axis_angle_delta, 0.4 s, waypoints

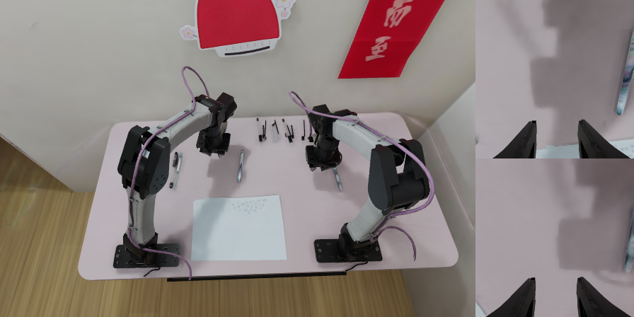R 266 -249 79, -6 -1 -100, -3 -100 1, 30. L 325 100 93, -1 1 -100, -17 -99 -1, 30. Camera -160 25 934, 48 0 -88, -2 -100 -1

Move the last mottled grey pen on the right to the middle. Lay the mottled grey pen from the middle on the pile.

right position: 0.3 -8.6 -1.9; rotation: 0.12 -0.39 0.91 6.9; gripper: 3.0
left position: -0.9 -8.6 -3.4; rotation: 0.03 0.23 0.97 1.8; gripper: 3.0
